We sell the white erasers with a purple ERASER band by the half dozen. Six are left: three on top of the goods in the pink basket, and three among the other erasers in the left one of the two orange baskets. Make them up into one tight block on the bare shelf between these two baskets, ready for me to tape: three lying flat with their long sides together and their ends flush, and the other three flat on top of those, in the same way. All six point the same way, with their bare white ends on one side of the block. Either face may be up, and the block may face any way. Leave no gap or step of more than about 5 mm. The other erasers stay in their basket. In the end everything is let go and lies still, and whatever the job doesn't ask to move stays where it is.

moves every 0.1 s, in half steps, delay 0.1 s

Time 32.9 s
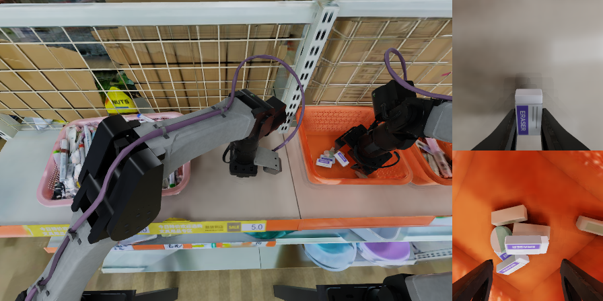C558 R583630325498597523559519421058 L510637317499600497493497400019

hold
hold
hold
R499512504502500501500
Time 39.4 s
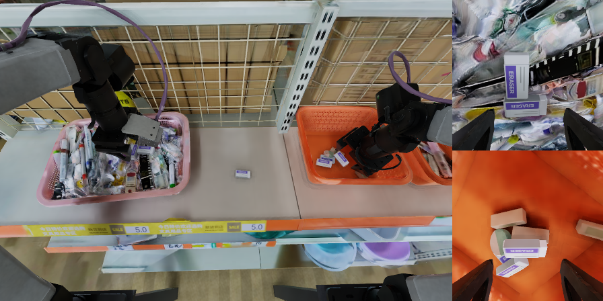C558 R584631326497597525558522422058 L439615322499600494495494400059

L490486503508500499500
L490482503508500499500
L494474505508498499500
L494472505508498499500
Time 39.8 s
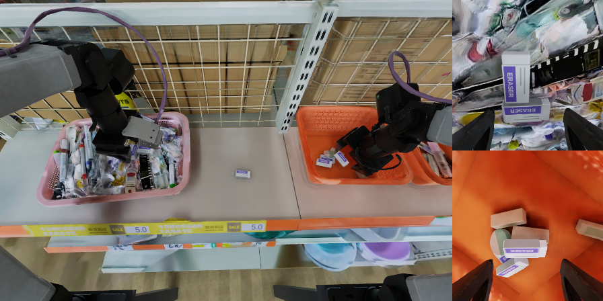C558 R584631326497597525558522422058 L439617322499600494494494400059

L493470502508498499500
L493470502507498498500
L494470501507498498500
L494470501507498498500
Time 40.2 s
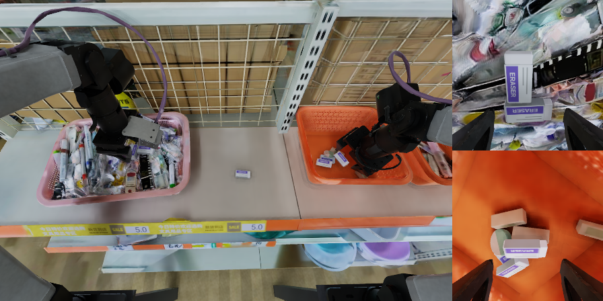C558 R584631326497597525558523422058 L438617323499600494494494400059

L494470501507498498500
L494470501507498498500
L494470501507498498500
L496470499507498498500
L496470499507498498500
L496474499506498499500
L498478499
L498482499
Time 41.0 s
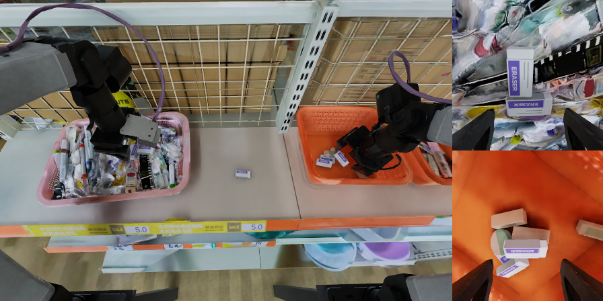C558 R584631326497597525558523422058 L438615323499600496494496400059

L497482498
L498482499
L498482499
L498482499
L498482499
L498482499
L497482498
L498484499
L498488499
L497492500
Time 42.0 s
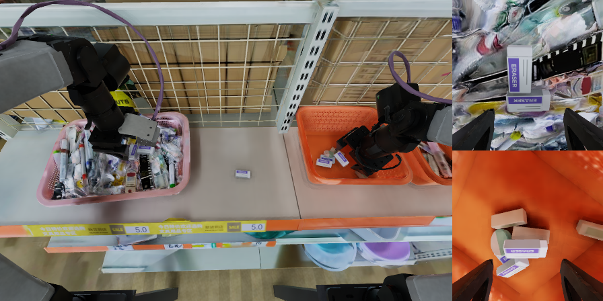C558 R584631326497597525558523422058 L438614322499600497494497400059

L497494500
L499494502
L499494502
L499494502
L499494502
L499494502
L499494502
L498494503
L498496503
L499496502
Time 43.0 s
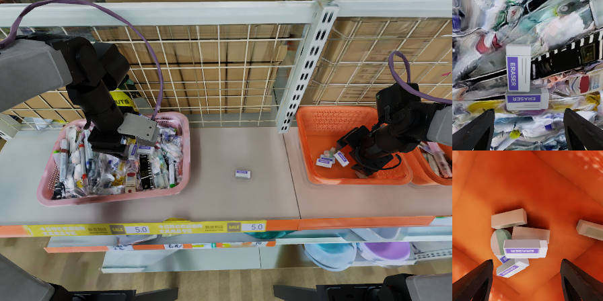C558 R584631326497597525558523422058 L438613322499600497494497400059

hold
hold
hold
L500496503
L500496503
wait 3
R498506503
R495512504
R494516505500498500500
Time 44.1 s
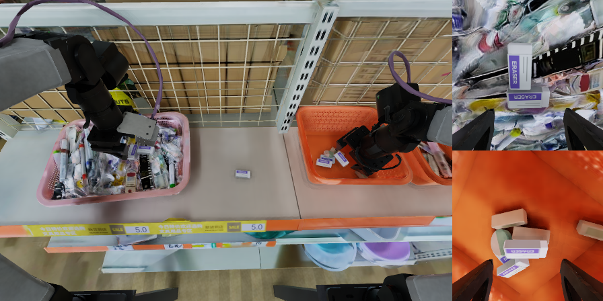C558 R584631326497596526558523422058 L438613323499600497494497400059

R492522504
R495520504
R493526502
R492530501493498500500
